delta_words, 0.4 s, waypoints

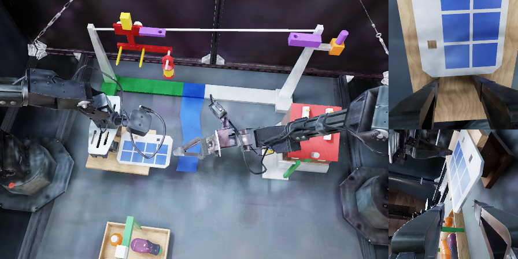R -24 737 301, -98 14 -11, 10 94 33, 32. L -186 739 326, 12 99 -1, -10 0 -100, 38. Camera 838, 2 90 44, 100 -2 0

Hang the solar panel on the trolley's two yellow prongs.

R left 20 down 11 away 3 tipnear 18 cw 2 tipleft 4 L left 23 up 85 away 1 tipaway 0 open 1
